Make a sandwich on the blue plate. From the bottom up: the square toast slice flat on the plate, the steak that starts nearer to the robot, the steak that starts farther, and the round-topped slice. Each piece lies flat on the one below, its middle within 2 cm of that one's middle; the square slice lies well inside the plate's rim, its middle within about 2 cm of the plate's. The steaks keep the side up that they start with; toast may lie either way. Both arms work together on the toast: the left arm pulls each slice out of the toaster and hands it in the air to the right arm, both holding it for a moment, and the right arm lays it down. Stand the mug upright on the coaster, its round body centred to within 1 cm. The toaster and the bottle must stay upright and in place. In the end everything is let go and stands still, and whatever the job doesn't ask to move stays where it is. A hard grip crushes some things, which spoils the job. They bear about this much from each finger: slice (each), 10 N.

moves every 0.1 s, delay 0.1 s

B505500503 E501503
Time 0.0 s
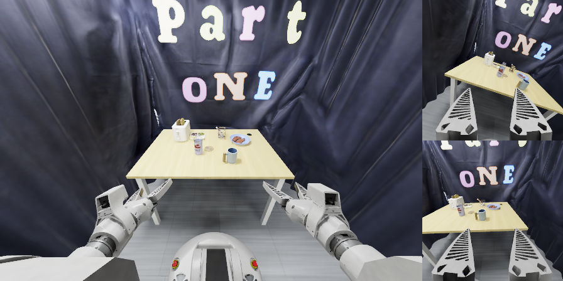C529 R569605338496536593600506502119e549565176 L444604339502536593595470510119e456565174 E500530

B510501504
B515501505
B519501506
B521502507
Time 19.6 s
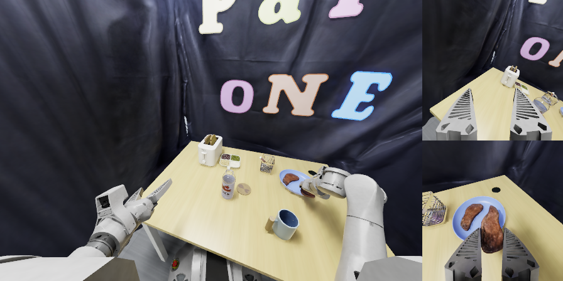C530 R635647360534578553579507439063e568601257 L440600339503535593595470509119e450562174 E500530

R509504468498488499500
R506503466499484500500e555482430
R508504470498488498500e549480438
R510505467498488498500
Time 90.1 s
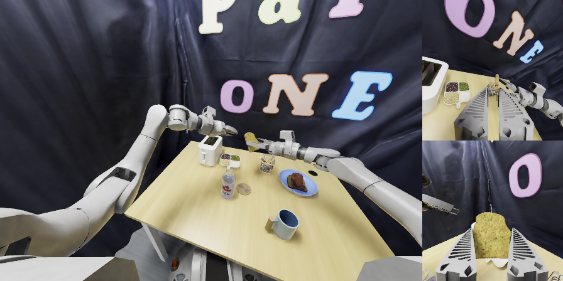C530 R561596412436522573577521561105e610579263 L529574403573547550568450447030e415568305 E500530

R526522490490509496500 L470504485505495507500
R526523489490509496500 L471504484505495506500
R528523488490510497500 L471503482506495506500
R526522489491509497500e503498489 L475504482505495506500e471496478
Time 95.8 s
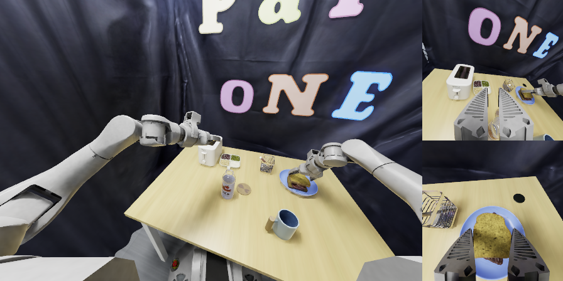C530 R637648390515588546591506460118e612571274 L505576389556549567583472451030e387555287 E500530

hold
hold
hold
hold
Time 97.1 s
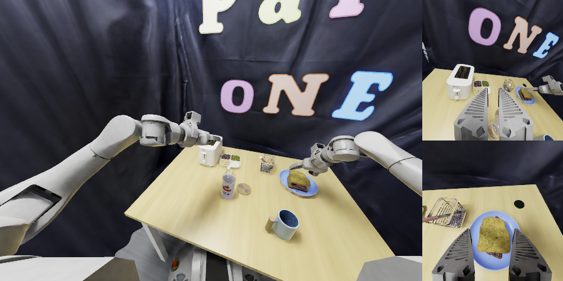C530 R632634387507585552595510471119e618566267 L505576389556549567583472451030e387555287 E500530

R491507468500488500500
R486501467503484501500
R489509469500488500500e503502468
R485518462498487501500e498510468
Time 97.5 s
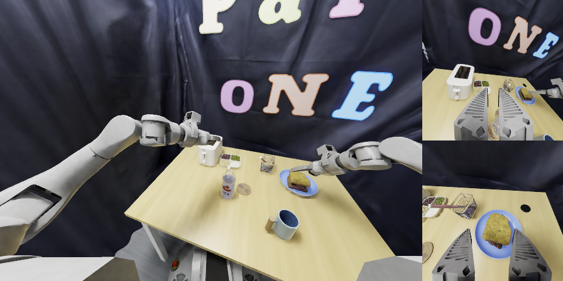C530 R630633377499583556599510488119e623561251 L505576389556549567583472451030e387555287 E500530

R479506465502484503500
R484511469500489502500
R484514467500489502500
R484502469504484502500
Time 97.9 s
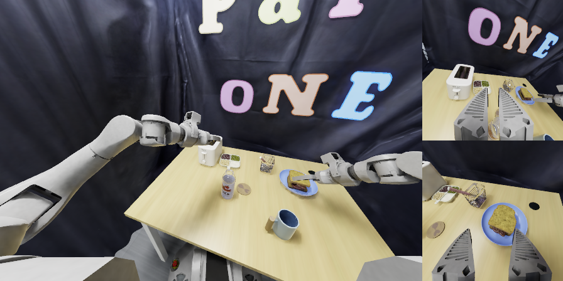C530 R624631369486579559599511507119e623562240 L505576389556549567583472451030e387555287 E500530

R486508472501489503500
R485511470500489503500
R484501470504484502500
R488505475502489502500
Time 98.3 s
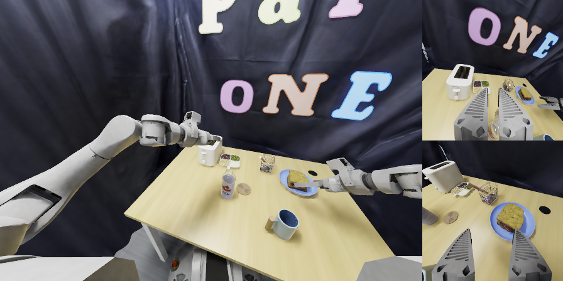C530 R618631357471576558594513530119e622561228 L505576389556549567583472451030e387555287 E500530

R488508473502489502500
R484502471504484502500
R489504477502490502500
R491505477503490502500
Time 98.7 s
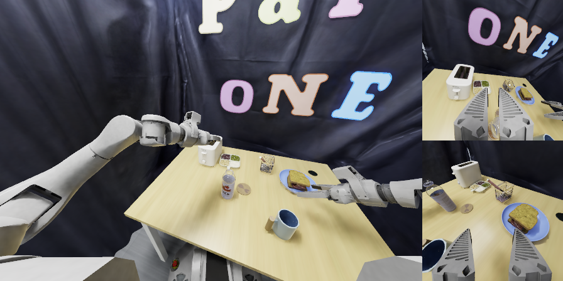C530 R612632348459572555587514547119e620560220 L505576389556549567583472451030e387555287 E500530

R487503471505485502500
R492503478503490501500
R491505478503490501500
R486505472504485502500
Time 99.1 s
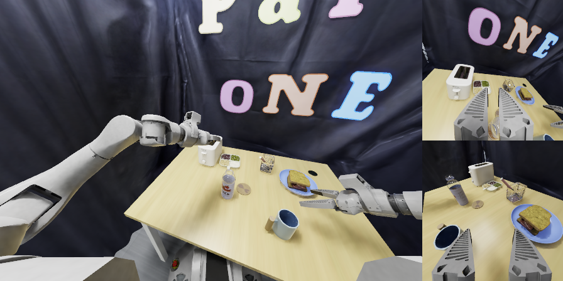C530 R608632340450569552579512561119e619560216 L505576389556549567583472451030e387555287 E500530

R490506478502489502500
R491506479503489502500
R485508472504485502500
R491505481504490501500
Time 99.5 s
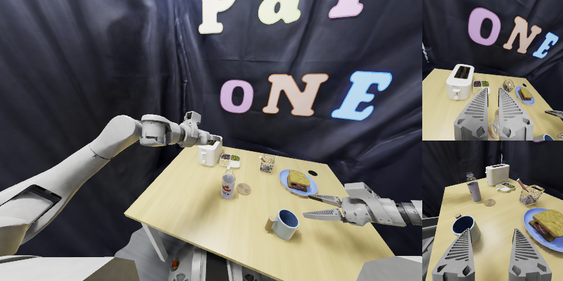C530 R603635329438565544564511576119e619561215 L505576389556549567583472451030e387555287 E500530

R492503483504490501500
R489505479503488502500e504494504
R490504481503489502500e506491505
R494502488502494501500
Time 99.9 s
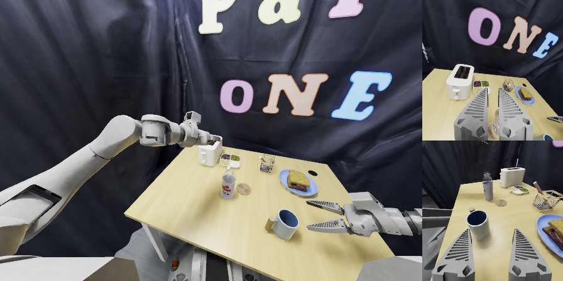C530 R599636322431562537552507585119e619560216 L505576389556549567583472451030e387555287 E500530

R495502490501495501500
R494503489501494501500e505492505
R495502492502495501500e507489506
R496502492501496501500
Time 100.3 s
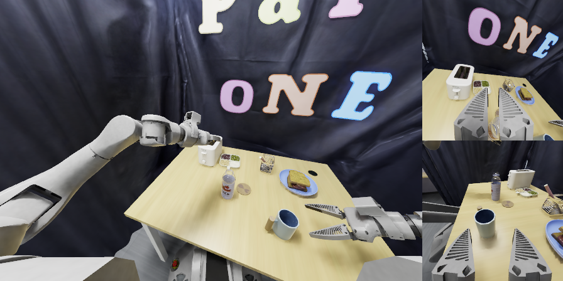C530 R597637317427561532544505590119e620558217 L505576389556549567583472451030e387555287 E500530

R496502493501497501500
R496501495501497501500
R497501496501497501500e505490506
R498500497e507488506
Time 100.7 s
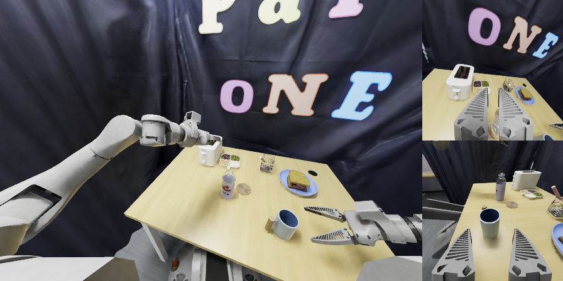C530 R595638315425560530540504592119e622556218 L505576389556549567583472451030e387555287 E500530

R498502494500498500500
R498502495500498501500
hold
R500498503
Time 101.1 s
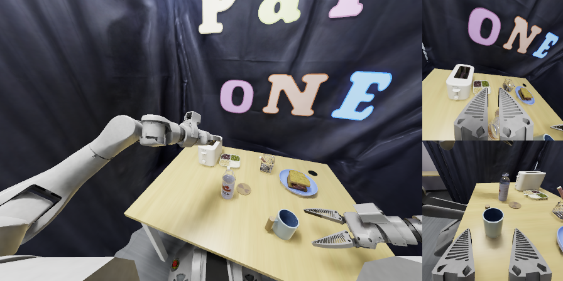C530 R595638313425560527537504593119e623555220 L505576389556549567583472451030e387555287 E500530

R500498503
R500499502
hold
hold
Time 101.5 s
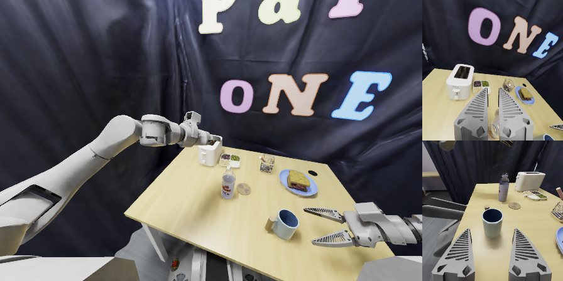C530 R595638314424559528538504593119e623555220 L505576389556549567583472451030e387555287 E500530

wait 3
R489508505
R478517510
R479514510
R479514510
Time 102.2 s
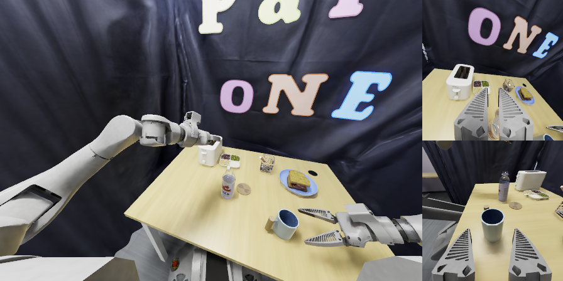C530 R589642317424559528538505592119e623556221 L505576389556549567583472451030e387555287 E500530

R475519511
R483512509
R487508510
R484513508e495513501
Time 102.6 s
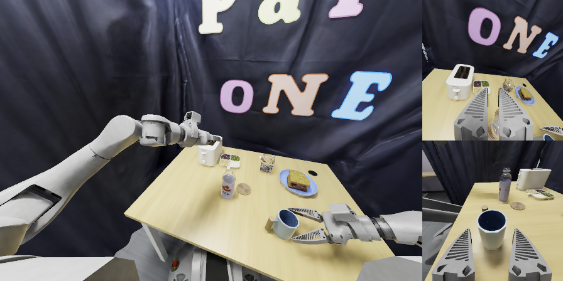C530 R581648320424559528538505592119e622558224 L505576389556549567583472451030e387555287 E500530

R486510507e494514499
R490504508
R495503503501500499495
R498502501501500499495
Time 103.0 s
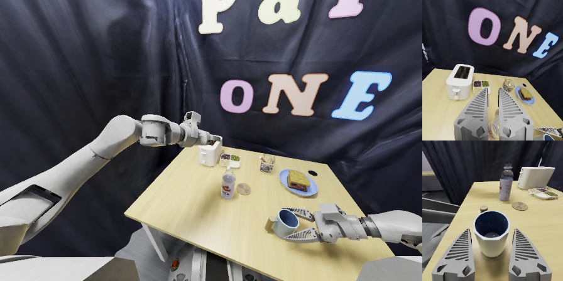C530 R577651322424559528538504592118e621561224 L505576389556549567583472451030e387555287 E500530

R500501499500500500490
R500501499500500500490
R500501500500500499490
R500501499500500499490
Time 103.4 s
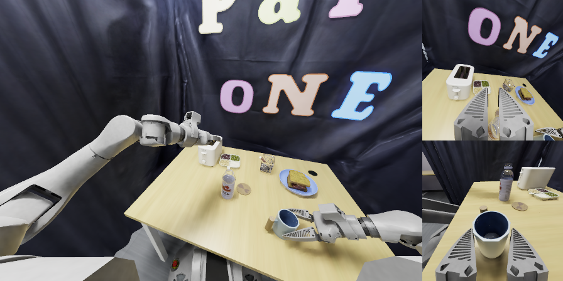C530 R577651322424559529538504592099e621561224 L505576389556549567583472451030e387555287 E500530

R501501499500500500490
R501501500500500500490
R500500500500500500495
R500501500500500500495
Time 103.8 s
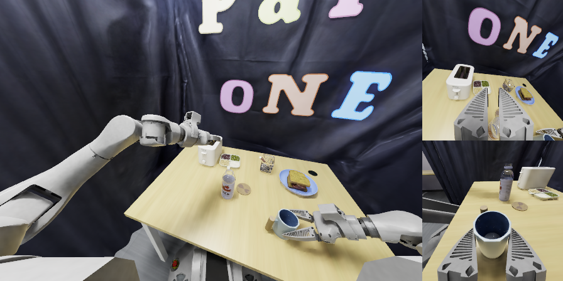C530 R577651322424559529538504592096e621561224 L505576389556549567583472451030e387555287 E500530

R500492500500500500495
R500483500500500500505
R499479498
R497480495e500494489
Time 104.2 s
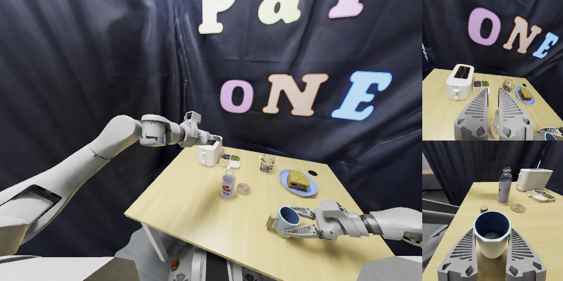C530 R578646323425559529538503592096e622559223 L505576389556549567583472451030e387555287 E500530

R497488496e498499492
R498497496
hold
hold
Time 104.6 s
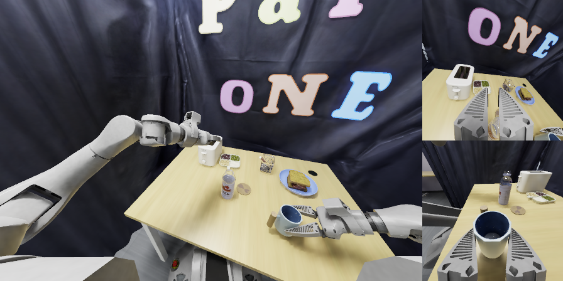C530 R577643322425559529538504592096e622558221 L505576389556549567583472451030e387555287 E500530

hold
R495496514500502500500
R491494529500504500500
R490491532501504500500
R490491532501503500500
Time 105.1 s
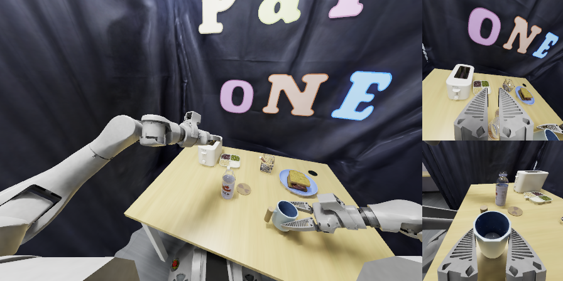C530 R575642330426560532542504591096e622558224 L505576389556549567583472451030e387555287 E500530

R489492535500504501500e499511515
R490491534501504501500e497514513
R489489536502504500500
R487493536501504500500
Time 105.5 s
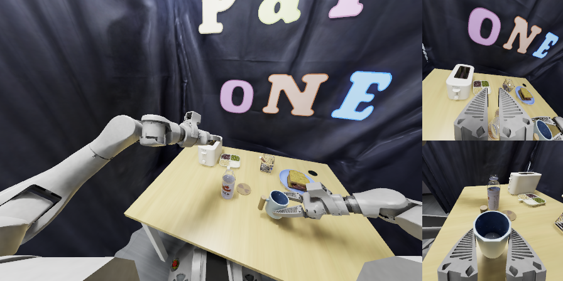C530 R571640342428560536547504588096e622561229 L505576389556549567583472451030e387555287 E500530

R486492533501504501500e497512516
R486492534501504500500e494516516
R482494535501504500500
R481494538502504500500
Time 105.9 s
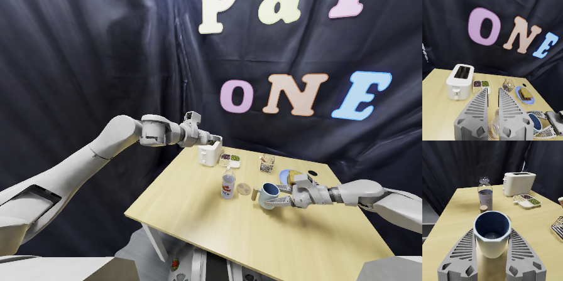C530 R564640355431560540552505585096e621566237 L505576389556549567583472451030e387555287 E500530

R480494537502504501500
R478494537502503501500e489521522
R477495537502503501500e486524523
R483494527502503501500
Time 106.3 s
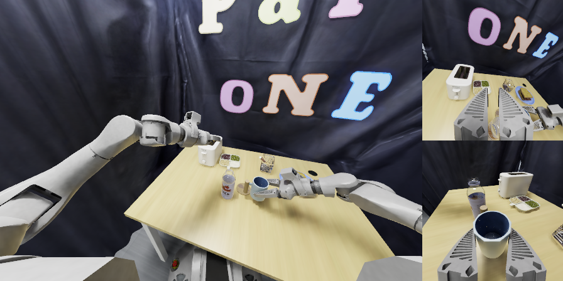C530 R557642365432560542556505583096e618571243 L505576389556549567583472451030e387555287 E500530

R483495525502503500500
R480501525500503500500
R479499527
R483496525502502501500
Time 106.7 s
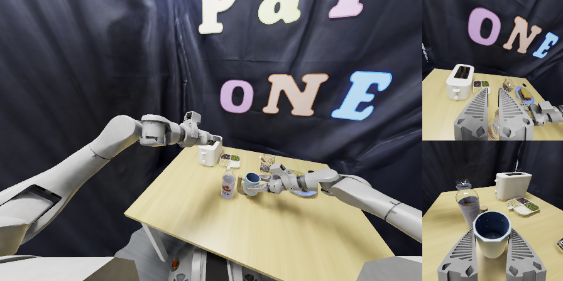C530 R550642374433560545558505581096e614577250 L505576389556549567583472451030e387555287 E500530

R490503519
R493510511
R495509508
R496506507
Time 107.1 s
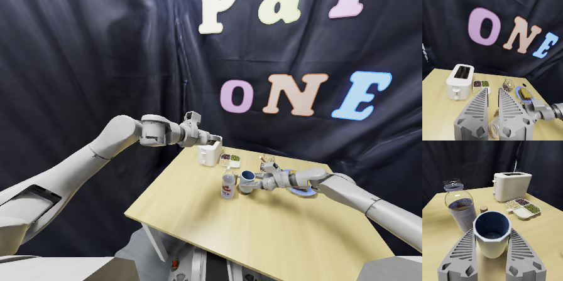C530 R547645379434559546560504580096e611580254 L505576389556549567583472451030e387555287 E500530

R497505506500501500500
R497503504
R498504502
R499505501
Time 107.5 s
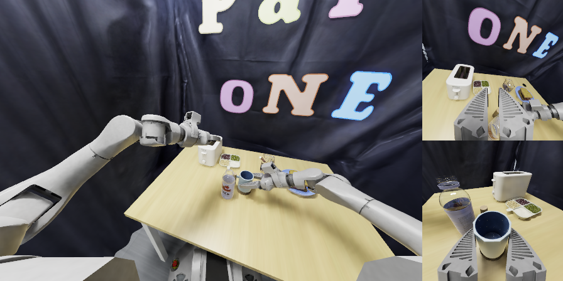C530 R546647380434559546560504580096e609582255 L505576389556549567583472451030e387555287 E500530

R500506501
R500505501
R499504501
R499502501501500500524
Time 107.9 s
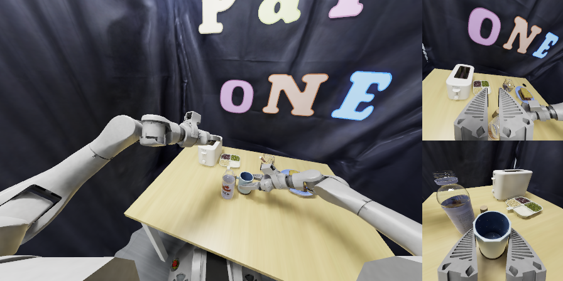C530 R546649380434559547560504580096e608583255 L505576389556549567583472451030e387555287 E500530

R499500501501500500524
R500501500500500500516
hold
hold
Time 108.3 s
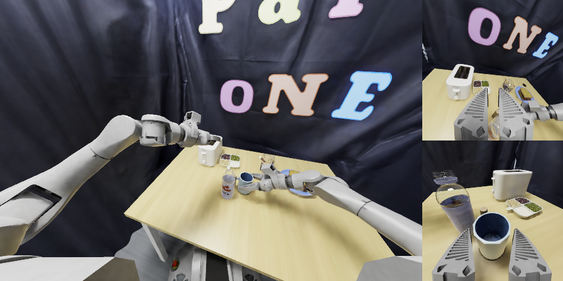C530 R546649380434559547560504580119e608583255 L505576389556549567583472451030e387555287 E500530

hold
hold
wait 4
R508492494
R516484487
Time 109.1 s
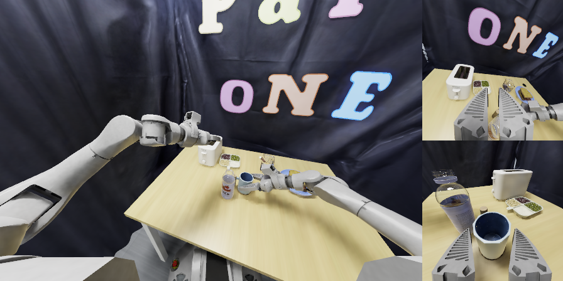C530 R547649380434559547560504580119e610581254 L505576389556549567583472451030e387555287 E500530

R521471482
R521465478
R522463477
R521465475
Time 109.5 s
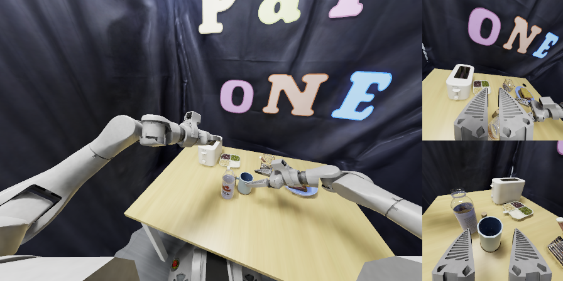C530 R557630374434558549561502579119e617573247 L505576389556549567583472451030e387555287 E500530

R511484481
R501503487e500500493
R498503495e497506498
hold
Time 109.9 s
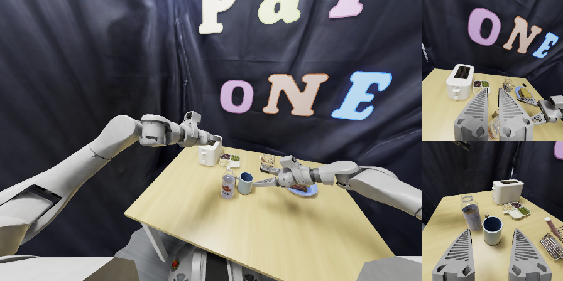C530 R558629370434559547560504580119e620568244 L505576389556549567583472451030e387555287 E500530

R500498501
R501498501
hold
hold
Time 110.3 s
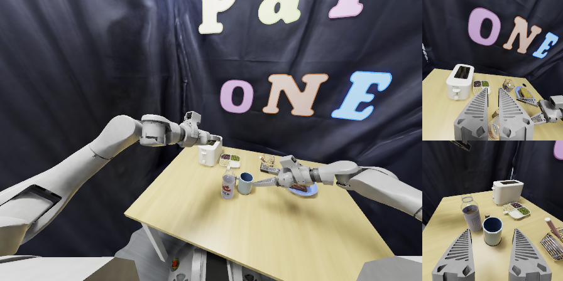C530 R558628370434559547560504580119e620569244 L505576389556549567583472451030e387555287 E500530

hold
hold
hold
hold
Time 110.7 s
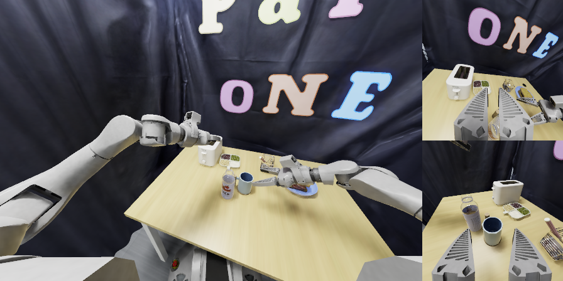C530 R559628370434559547560504580119e620569244 L505576389556549567583472451030e387555287 E500530

hold
hold
hold
hold
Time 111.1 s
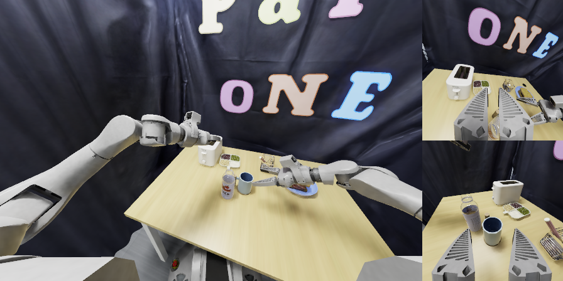C530 R559628370434559547560504580119e620569244 L505576389556549567583472451030e387555287 E500530

hold
hold
hold
hold
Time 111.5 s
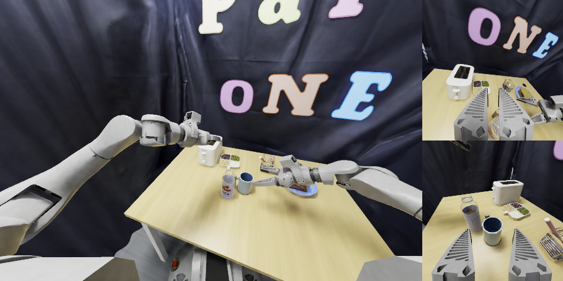C530 R559628370434559547560504580119e620569244 L505576389556549567583472451030e387555287 E500530

done
